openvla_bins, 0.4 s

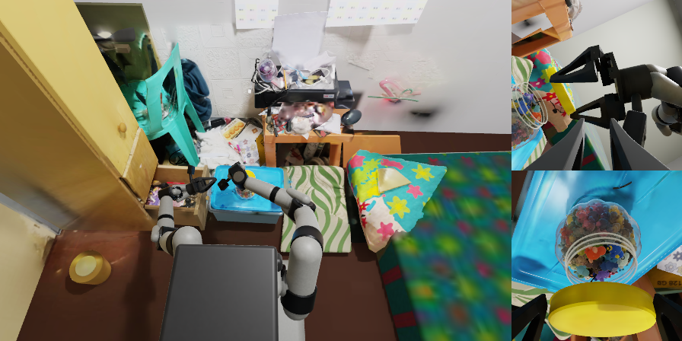R -60 47 1350, 20 34 92, -52 -76 39, 87. L -201 44 1319, 93 -37 -9, -14 -12 -98, 21. Camera 1327, 0 -54 -84

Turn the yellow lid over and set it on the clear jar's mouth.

127 134 142 124 144 120 218 128 129 128 128 128 128 62
